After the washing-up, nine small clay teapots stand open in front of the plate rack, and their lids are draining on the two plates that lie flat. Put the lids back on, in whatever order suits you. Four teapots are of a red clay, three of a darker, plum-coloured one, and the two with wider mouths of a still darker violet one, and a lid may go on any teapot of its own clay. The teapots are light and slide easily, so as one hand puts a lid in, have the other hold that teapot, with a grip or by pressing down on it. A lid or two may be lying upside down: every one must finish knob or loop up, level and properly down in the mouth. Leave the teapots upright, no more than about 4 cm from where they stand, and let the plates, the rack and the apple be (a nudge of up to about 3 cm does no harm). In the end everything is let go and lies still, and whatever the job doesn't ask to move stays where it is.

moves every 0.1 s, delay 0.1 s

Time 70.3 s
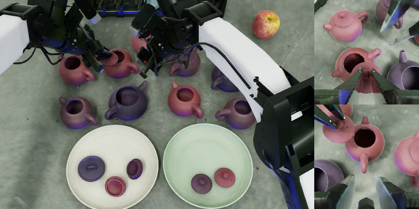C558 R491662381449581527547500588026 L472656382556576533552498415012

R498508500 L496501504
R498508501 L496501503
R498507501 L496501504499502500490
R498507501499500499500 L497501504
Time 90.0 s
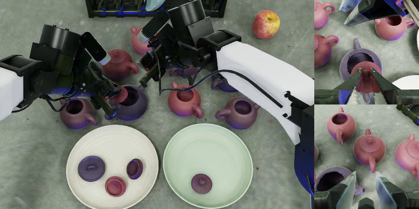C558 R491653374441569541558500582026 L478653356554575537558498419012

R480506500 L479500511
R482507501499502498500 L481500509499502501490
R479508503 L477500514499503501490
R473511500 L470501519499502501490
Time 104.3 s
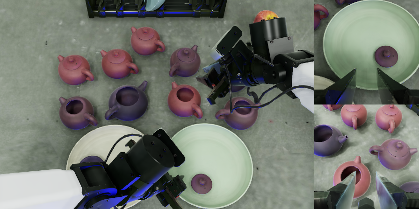C558 R526653364440568542559501581026 L511665311552576539557503418026

R511500496 L518495494501500493500
R509500496 L517493496501500493500
R506500496 L516492497501500493500
R505500496 L515492497501500493500
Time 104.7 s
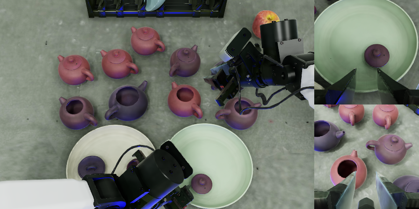C558 R529654364440568543559501581026 L515669308553575540557503418026

R505500496 L514491498501501494500
R506500497 L514491498500501494500
R506500496500500500500 L514491498500501494500
R505500496 L514489499501500493500
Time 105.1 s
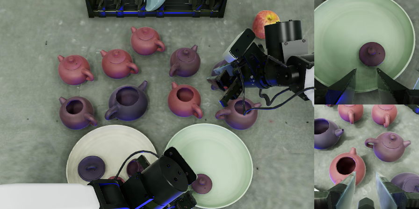C558 R531654363440568543559501581026 L516671306552576539557503418026

R502499497 L513486501501500493500
R501499498 L512486502501500493500
R501499498 L511487502500501493500
R501499498 L511486502501501493500
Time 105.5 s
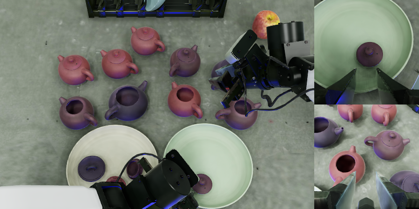C558 R532654363441568543559501581026 L517671306552575540558503418026

R500499498 L511486502501501493500
L508489501500501495500
L506492500500501496500
L503495500
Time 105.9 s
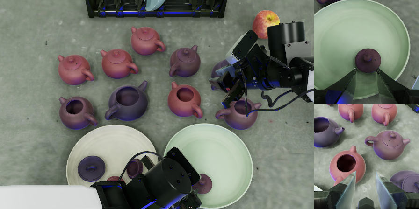C558 R532654362440568543559501581026 L519669307555573540558502418026

L502497500
hold
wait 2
L505505504498500500500
L509509507
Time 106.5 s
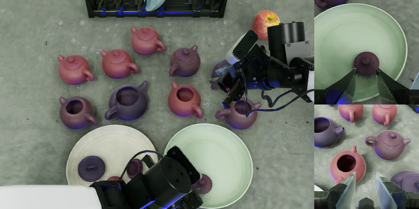C558 R532654362440568543559501581026 L520668307557572540557500418026

L509511507497500500500
L508510505497500499500
L507508505
L506507504
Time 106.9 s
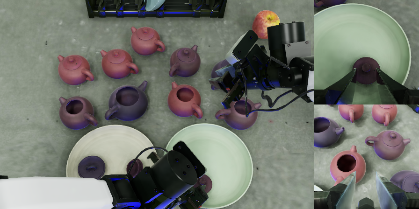C558 R532654362440568543559501581026 L523671309558572538558497418026

L504505502
L503506502
L503508502
L503510503
